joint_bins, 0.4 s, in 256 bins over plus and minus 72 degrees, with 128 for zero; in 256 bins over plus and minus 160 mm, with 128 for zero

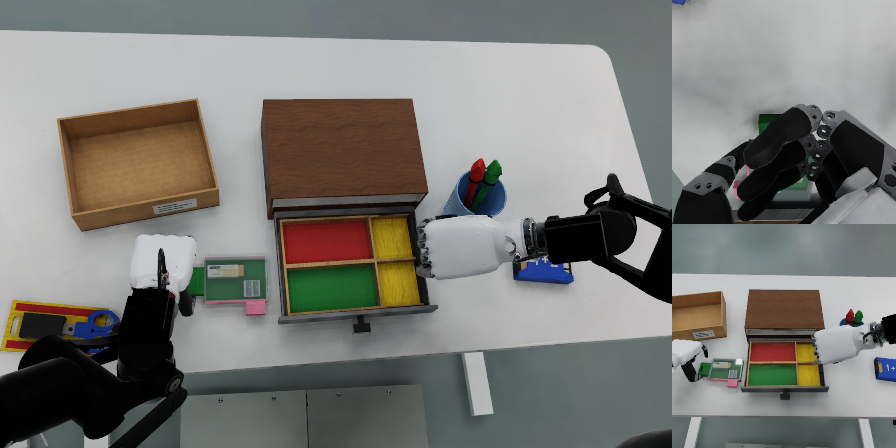R joints 89 -32 -27 76 -127 -28 29, 379 -99 93, -13 -1 -99, -8 100 0, 18, tips -45 125 182, -48 167 202, -49 123 148, -68 130 138, -87 137 128. L joints -58 48 15 -101 83 20 39, 376 260 27, 2 -39 -92, 100 5 1, 58, tips 36 101 189, 37 192 199, 43 125 148, 65 130 140, 85 134 133. Camera 136 203 911, 34 -17 -92, -4 -99 17

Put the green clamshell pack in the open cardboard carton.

128 128 128 128 128 128 128 66 128 128 128 128 128 128 128 128 128 128 128 128 128 128 128 130 126 128 131 129 129 127 173 128 128 128 128 128 128 128 128 128 128 128 128 128 128 128
